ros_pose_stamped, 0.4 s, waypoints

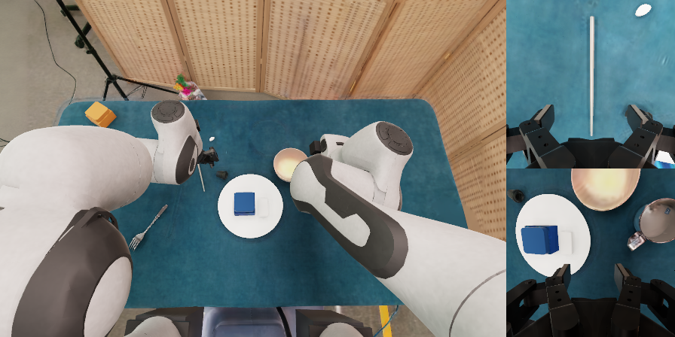R 392 -139 167, -1 26 -97, 6 -96 -26, 52. L 501 184 55, 1 0 -100, 30 -95 0, 85. Camera 176 0 869, 38 1 -93, 3 -100 1
right_pose: {position: {x: 0.3916, y: -0.1387, z: 0.1666}, orientation: {x: -0.991, y: -0.028, z: 0.002, w: 0.131}}
right_gripper: {position: 0.0520}
left_pose: {position: {x: 0.5011, y: 0.1840, z: 0.0551}, orientation: {x: 0.988, y: 0.153, z: 0.003, w: 0.002}}
left_gripper: {position: 0.0847}

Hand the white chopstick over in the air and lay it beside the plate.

right_pose: {position: {x: 0.3915, y: -0.1387, z: 0.1668}, orientation: {x: -0.991, y: -0.028, z: 0.002, w: 0.131}}
right_gripper: {position: 0.0521}
left_pose: {position: {x: 0.5017, y: 0.1791, z: 0.0167}, orientation: {x: 0.988, y: 0.153, z: 0.000, w: 0.000}}
left_gripper: {position: 0.0352}
